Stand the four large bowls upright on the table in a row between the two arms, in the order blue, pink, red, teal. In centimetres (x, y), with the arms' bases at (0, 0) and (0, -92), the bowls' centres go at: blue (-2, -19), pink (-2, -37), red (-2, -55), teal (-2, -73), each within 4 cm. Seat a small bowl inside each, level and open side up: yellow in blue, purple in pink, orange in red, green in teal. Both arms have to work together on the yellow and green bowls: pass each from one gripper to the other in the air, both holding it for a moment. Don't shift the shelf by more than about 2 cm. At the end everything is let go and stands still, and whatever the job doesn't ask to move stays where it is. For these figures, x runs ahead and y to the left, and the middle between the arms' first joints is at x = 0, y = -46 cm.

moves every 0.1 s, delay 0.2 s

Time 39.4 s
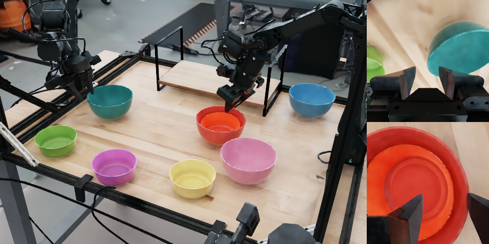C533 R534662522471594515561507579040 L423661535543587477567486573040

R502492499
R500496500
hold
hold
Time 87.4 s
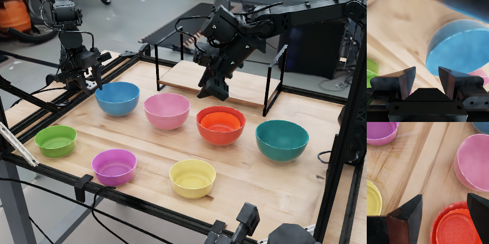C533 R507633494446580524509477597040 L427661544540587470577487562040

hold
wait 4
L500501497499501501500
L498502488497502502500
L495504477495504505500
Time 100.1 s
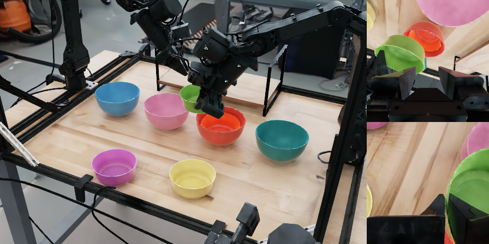C533 R506645494450582527508473596002 L499635525561576478512519597040

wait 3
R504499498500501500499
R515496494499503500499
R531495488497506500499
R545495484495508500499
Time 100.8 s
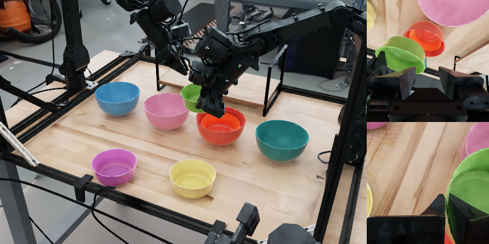C533 R508645494450582527510474596002 L499635525561576478512519597040

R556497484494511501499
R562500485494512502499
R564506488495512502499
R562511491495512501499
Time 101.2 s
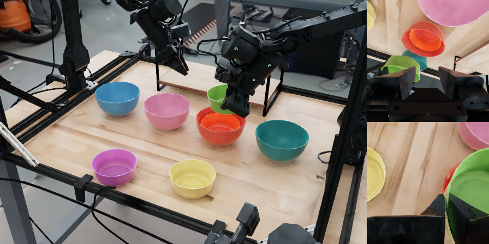C533 R529642487453583528523481595002 L499635525561576478512520597040

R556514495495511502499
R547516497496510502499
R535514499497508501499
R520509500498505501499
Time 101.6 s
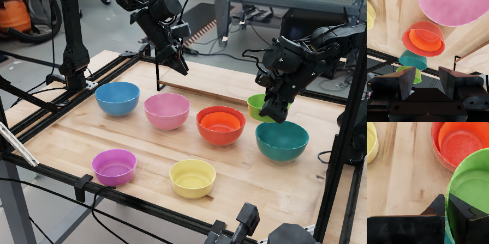C533 R552647485455584530539488591002 L499635525561576478512520597040

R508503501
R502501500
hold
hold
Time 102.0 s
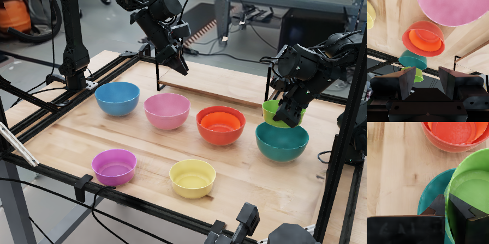C533 R557649485455584531543490590002 L499635525561576478512520597040

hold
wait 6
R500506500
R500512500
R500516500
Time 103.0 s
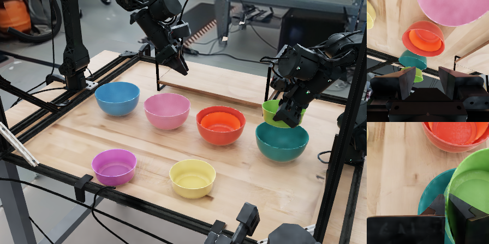C533 R557649484455584531542489590002 L499635525561576478512520597040

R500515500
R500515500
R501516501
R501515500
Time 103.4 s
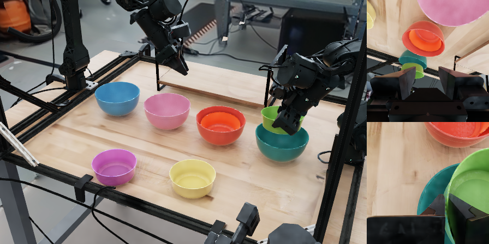C533 R557655484455584531542489590002 L499635525561576478512520597040

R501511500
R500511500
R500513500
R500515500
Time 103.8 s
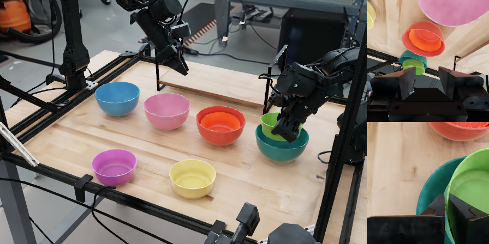C533 R557660485455584531542489590002 L499635525561576478512520597040

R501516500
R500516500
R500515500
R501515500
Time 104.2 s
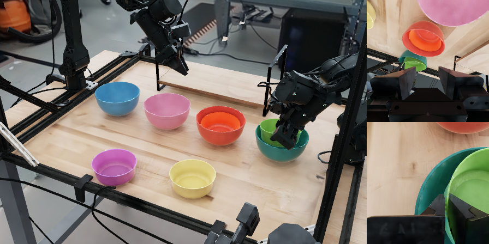C533 R558666485455584531542489590002 L499635525561576478512520597040

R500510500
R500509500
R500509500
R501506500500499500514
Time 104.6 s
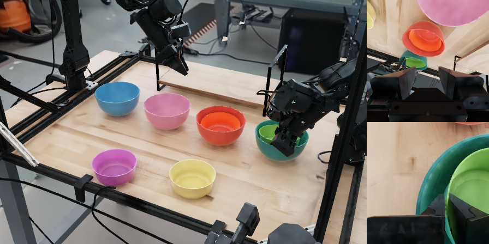C533 R557671485455584531542489590002 L499635525561576478512520597040

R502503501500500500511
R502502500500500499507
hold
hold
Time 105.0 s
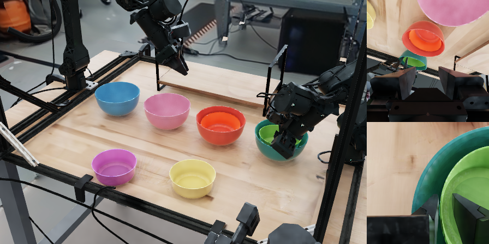C533 R558672485455584531542490590013 L499635525561576478512520597040

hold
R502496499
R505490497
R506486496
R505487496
